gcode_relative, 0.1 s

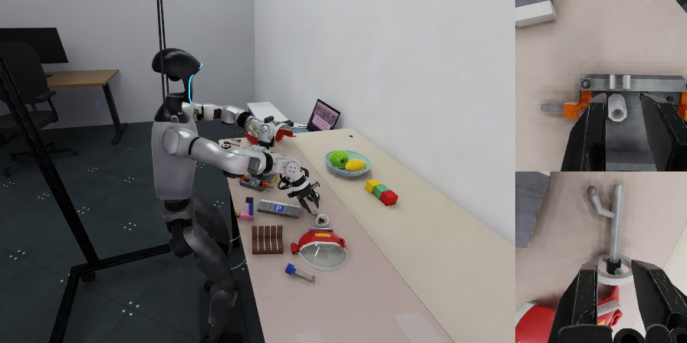R 392 -255 49, 45 -26 -85, 89 4 46, 22. L 256 -33 54, -32 -38 -87, -77 64 0, 23. Camera 69 -845 587, 20 83 -53, 97 -23 0

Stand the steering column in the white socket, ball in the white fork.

T1 G91 G1 X0.0 Y-0.1 Z-0.4 A0.0 B0.0 C0.0 S21.8
T2 G91 G1 X0.0 Y0.0 Z0.0 A0.0 B0.0 C0.0 S23.0
